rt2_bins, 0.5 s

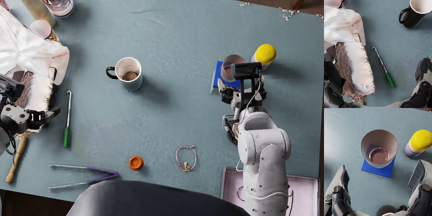R 509 -165 187, 82 21 -53, 25 -97 0, 101. L 354 353 221, 78 -21 -59, -26 -97 1, 120. Camera 189 -6 1039, 23 4 -97, 17 -99 0

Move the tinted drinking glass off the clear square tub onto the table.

0 145 133 114 128 128 128 42 128 128 128 128 128 128 0
